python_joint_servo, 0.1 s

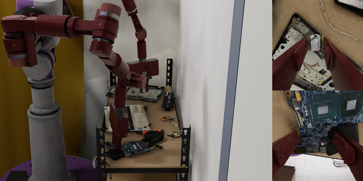R joints 9 63 -36 -100 92 58 56, 338 -294 24, -9 -2 -100, 24 -97 0, 57. L joints 152 -93 -92 -91 -4 -18 -111, 464 228 62, 6 -4 -100, -93 -35 -4, 25. Camera 416 -1781 866, 0 93 -37, 100 0 0
right.servo_j([0.161, 1.097, -0.634, -1.752, 1.607, 1.016, 0.981])
right.gripper.move(0.057)
left.servo_j([2.652, -1.629, -1.610, -1.582, -0.062, -0.319, -1.944])
left.gripper.move(0.025)

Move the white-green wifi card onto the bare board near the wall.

right.gripper.move(0.056)
left.servo_j([2.685, -1.714, -1.642, -1.471, -0.095, -0.345, -1.987])
left.gripper.move(0.019)
